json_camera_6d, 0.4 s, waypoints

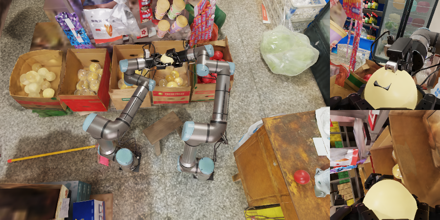R 1 -329 1473, -88 9 47, 43 58 69, 72. L 25 -334 1468, 94 -19 28, 32 73 -60, 87. Camera 1596, 0 -42 -91
{"right": {"position": [0.001, -0.329, 1.473], "rotation": [0.208, -0.811, 0.546, 0.435, 0.577, 0.691], "gripper": 0.072}, "left": {"position": [0.025, -0.334, 1.468], "rotation": [0.093, -0.658, -0.747, 0.323, 0.730, -0.602], "gripper": 0.087}}

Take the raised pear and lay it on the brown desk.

{"right": {"position": [0.128, -0.297, 1.488], "rotation": [0.355, -0.832, 0.428, 0.721, 0.534, 0.441], "gripper": 0.045}, "left": {"position": [-0.109, -0.350, 1.458], "rotation": [0.089, -0.709, -0.699, 0.461, 0.652, -0.602], "gripper": 0.088}}
